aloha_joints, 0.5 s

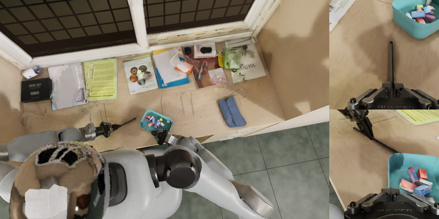R joints -120 44 25 124 2 -7 -20, 209 -131 31, 48 60 -64, 82 -57 9, 3. L joints 11 -27 86 -115 -47 8 -3, 279 47 10, 22 -67 -71, -95 -31 0, 7. Camera 7 -176 1193, 26 -5 -96, -18 -98 0
[0.188, -0.479, 1.500, -2.010, -0.815, 0.147, -0.050, 0.06, -2.101, 0.773, 0.434, 2.158, 0.030, -0.129, -0.356, 0.02]

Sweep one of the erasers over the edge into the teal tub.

[0.187, -0.477, 1.499, -2.012, -0.816, 0.149, -0.048, 0.26, -2.108, 0.783, 0.432, 2.156, 0.022, -0.125, -0.348, 0.26]
